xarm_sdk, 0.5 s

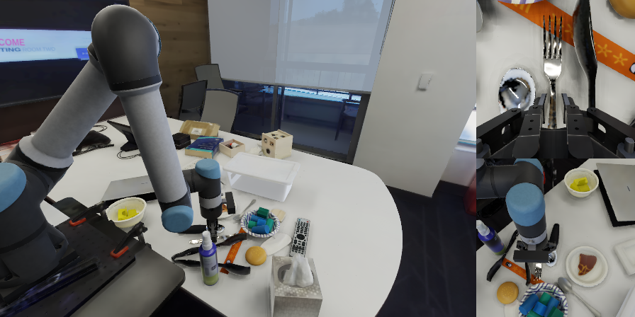R 413 -218 25, 0 0 -100, -77 -64 0, 19. Camera -66 -618 658, 76 46 -46, 51 -86 -1
arm.set_servo_cartesian([413.0, -218.3, 24.6, 179.9, 0.1, -50.5])
arm.set_gripper_position(191)

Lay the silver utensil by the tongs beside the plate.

arm.set_servo_cartesian([412.5, -217.6, 22.7, 179.9, 0.3, -50.4])
arm.set_gripper_position(188)
